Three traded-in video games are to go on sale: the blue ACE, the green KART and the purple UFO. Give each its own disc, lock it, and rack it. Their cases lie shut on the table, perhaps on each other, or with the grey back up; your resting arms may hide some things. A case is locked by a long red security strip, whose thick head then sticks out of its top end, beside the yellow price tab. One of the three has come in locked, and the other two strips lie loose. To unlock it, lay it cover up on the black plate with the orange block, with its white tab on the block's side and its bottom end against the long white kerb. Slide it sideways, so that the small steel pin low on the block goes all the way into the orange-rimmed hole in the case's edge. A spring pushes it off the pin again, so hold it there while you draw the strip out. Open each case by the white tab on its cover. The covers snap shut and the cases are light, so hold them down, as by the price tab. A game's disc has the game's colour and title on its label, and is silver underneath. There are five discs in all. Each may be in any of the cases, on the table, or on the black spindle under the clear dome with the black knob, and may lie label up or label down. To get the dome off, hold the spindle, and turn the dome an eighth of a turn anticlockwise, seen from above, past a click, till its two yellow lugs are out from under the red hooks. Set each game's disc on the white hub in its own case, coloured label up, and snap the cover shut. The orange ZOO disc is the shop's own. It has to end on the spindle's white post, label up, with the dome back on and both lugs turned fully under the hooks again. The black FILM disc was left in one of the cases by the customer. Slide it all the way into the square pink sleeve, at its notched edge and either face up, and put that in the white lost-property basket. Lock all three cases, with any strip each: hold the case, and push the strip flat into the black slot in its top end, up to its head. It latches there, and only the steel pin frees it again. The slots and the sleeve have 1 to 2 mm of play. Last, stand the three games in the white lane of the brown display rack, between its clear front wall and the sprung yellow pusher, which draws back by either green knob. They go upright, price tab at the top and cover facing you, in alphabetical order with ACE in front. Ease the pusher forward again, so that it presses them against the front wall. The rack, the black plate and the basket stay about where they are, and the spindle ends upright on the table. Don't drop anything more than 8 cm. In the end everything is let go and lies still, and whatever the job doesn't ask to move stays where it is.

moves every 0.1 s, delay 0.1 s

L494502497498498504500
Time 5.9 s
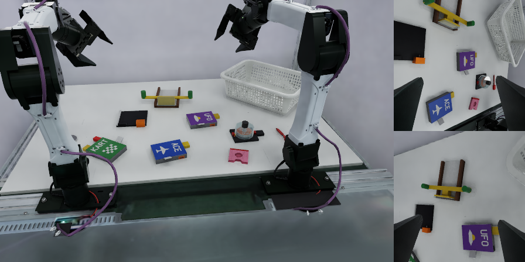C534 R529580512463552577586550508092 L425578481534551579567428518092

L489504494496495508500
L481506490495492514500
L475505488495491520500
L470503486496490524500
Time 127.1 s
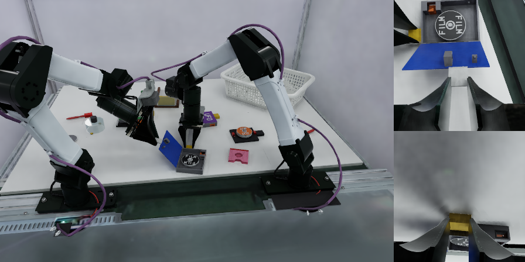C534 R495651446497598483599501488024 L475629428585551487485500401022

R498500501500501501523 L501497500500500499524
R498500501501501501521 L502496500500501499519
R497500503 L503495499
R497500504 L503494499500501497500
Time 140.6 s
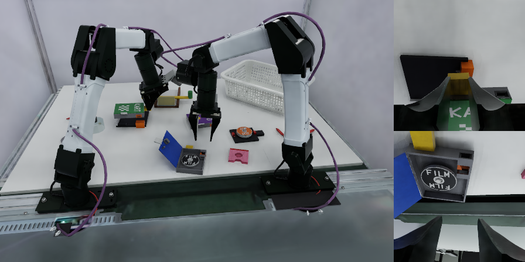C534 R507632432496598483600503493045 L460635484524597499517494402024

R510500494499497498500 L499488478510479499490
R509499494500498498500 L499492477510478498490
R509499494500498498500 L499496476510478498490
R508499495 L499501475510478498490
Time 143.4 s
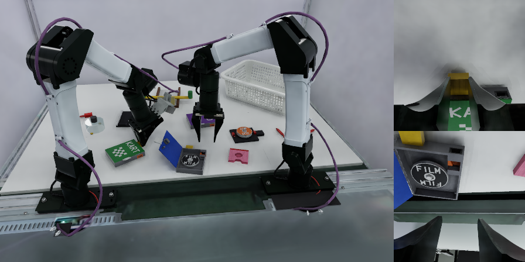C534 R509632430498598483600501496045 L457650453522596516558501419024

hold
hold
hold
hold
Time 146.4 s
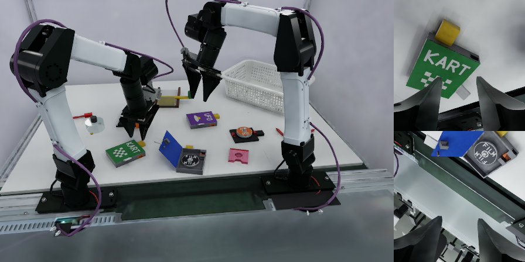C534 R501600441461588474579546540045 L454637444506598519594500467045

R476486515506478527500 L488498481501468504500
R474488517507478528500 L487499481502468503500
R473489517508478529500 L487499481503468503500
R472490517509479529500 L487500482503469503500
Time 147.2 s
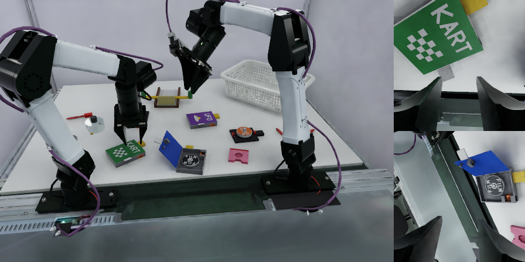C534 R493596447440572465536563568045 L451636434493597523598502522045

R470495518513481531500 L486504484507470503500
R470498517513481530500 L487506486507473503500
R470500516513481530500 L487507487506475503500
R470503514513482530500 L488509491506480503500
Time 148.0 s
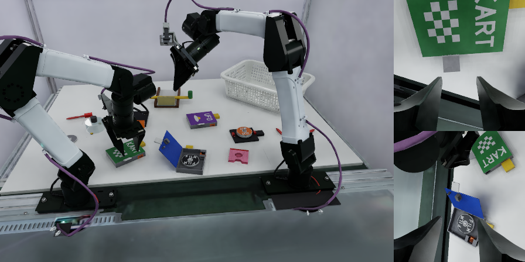C534 R481597453425551458486549586045 L448639427483595526582499557045

R466516506514482531500 L493503500502498503500
R464519506515482531500 L493502501502499503500
R462523504515482531500 L493502501502499503500
R462526502515483530500 L493502501502499503500
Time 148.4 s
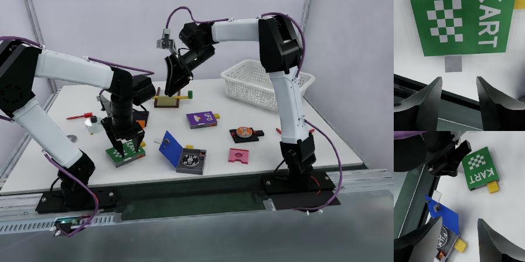C534 R475604456421541454466533588045 L448639426483595526581499558045

R463528500514485528500 L493502501502499503500
R465529498512487525500 L494502501502499503500
R466529497511488524500 L496501501
R468530496510489522500 L498500501
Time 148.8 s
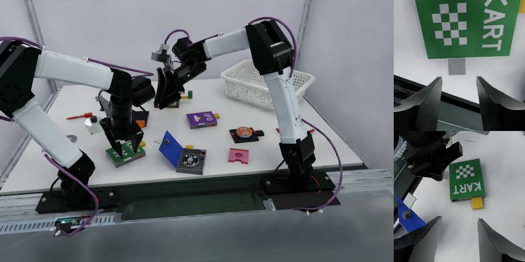C534 R467614455420532450452516586045 L446640426480594527581500559045

R470531494508490520500
R473534491506492516500
R477533490504493513500
R481530489502494510500
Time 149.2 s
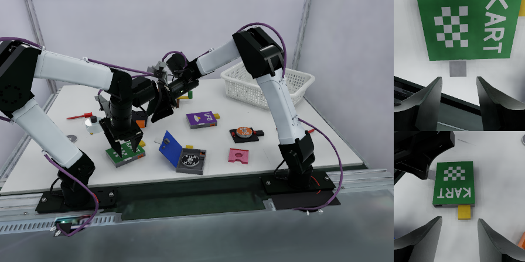C534 R459626454420527447446504584045 L446640427479594528580500559045

R485520491501495509500
R488517492500495507500
R490515492500496506500
R491516491499496505500
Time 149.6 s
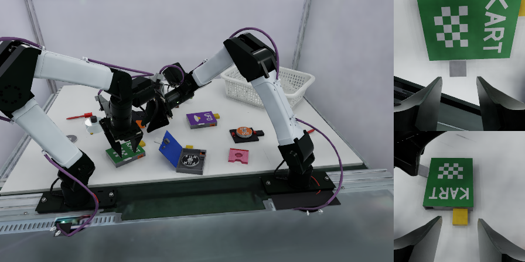C534 R456633452420525446444500583045 L446640427479594528581500559045

R493516490498496505500
R494515491498496504500
R495513492498496504500
R495512492498496503500
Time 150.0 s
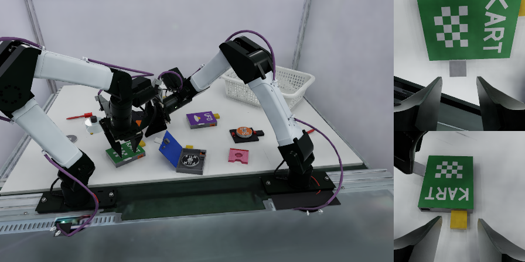C534 R454637451420524445443499582045 L446640427479594528581500559045

R495512491498496503500
R496512491498496503500
R496510492498497503500
R498507493498497503500
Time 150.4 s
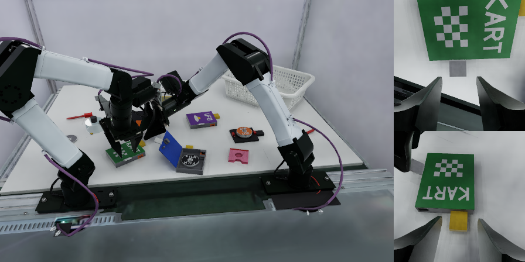C534 R453639450420524445443499582045 L446640427479594528581500559045

R499505494499497503500
R499505494499497503500
R499505494498497503500
R499505494498497503500
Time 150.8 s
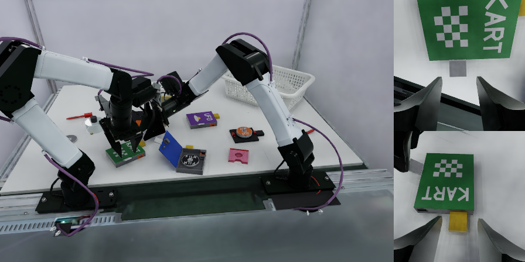C534 R453639450420524445443498582045 L446640427479594528581500559045

R500505494498497502500
R500503494498497501500
R500500496
R500498498
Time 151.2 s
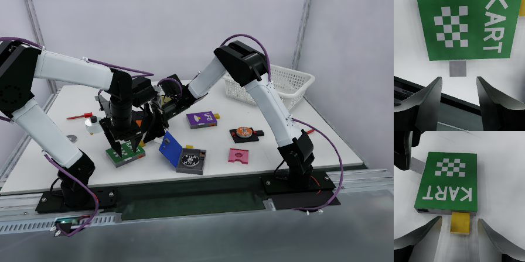C534 R452641449421522443441499581045 L446640427479594528581500559045

hold
hold
hold
hold
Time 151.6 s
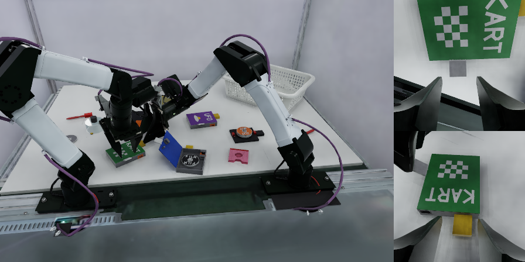C534 R453641448421521442440499580045 L446640427479594528581500559045

hold
R500499502
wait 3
R498504502501500501500 L500505501
R497508502 L500509501
R496510502 L499512502
R495508502502500502500 L499511502
R495505503503500503500 L500510502
R495503503503500503500 L499510502
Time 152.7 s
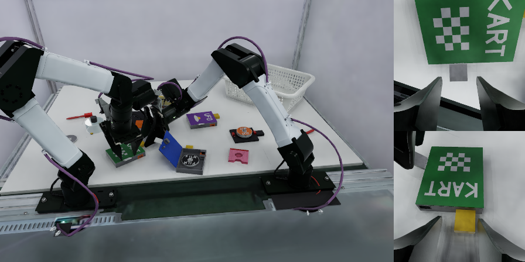C534 R453645448422521441440502580045 L446643426479594528581500559045

R495504503503500503500 L498511501
R495506502503500503500 L498511500
R495504502503500503500 L499508501
R496501502503500502500 L499505501
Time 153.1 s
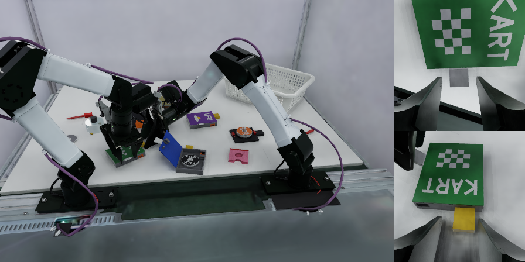C534 R453646448422521441440501580045 L446645426480594528581500559045

R497501502 L499503502
R497501502 L498502501
R497501502 L498502500
R497501501 L498502500
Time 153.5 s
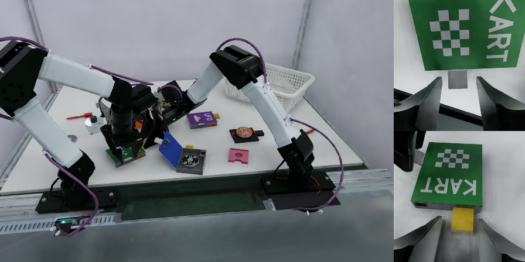C534 R452647448422521441440499580045 L446646427480594529581499559045

R497500501 L498502500
R498500501 L499502500
R498500501
hold
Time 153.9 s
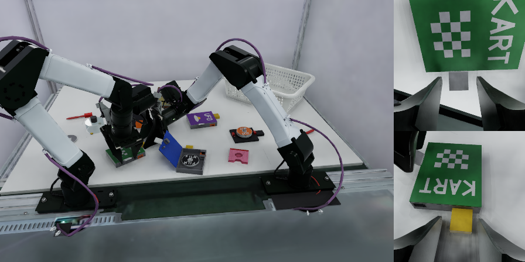C534 R452647448422521441440498580045 L446646427479594528581500559045

hold
hold
hold
R500500500500501500460 L500500500500499500460
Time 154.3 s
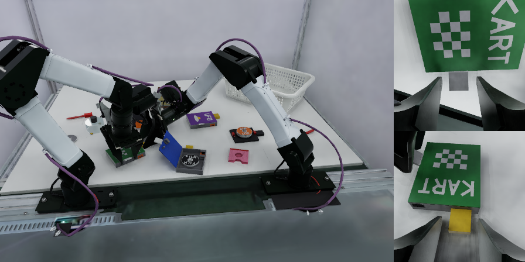C534 R452647448422521442440498580045 L446646427480594528581500559045

R500500500500501500460 L500500500500499500460
R500500500500501500468 L500500500500499500468
R500500500500501500477 L500500500500500500479
R500500501500501500477 L500500500500500500479
